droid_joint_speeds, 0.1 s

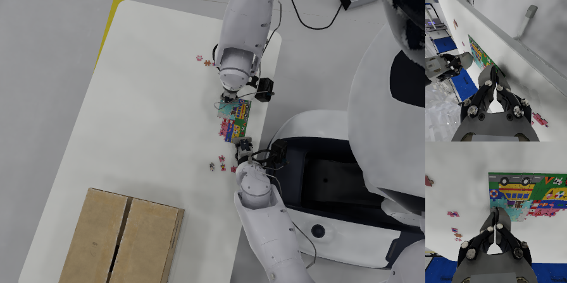R joints 20 -71 -58 -90 -109 -31 -3, 317 -175 14, 1 -2 -100, 5 100 -2, 0. L joints 46 -58 -13 -85 162 -11 11, 260 -45 11, 19 -75 -64, -15 62 -77, 0. Camera 310 204 968, 4 -23 -97, -99 -16 0

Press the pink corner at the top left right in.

[0.04, 0.04, 0.00, -0.08, 0.06, -0.02, 0.02, 0.78, 0.00, -0.01, 0.00, 0.00, 0.00, 0.00, 0.00, 1.00]
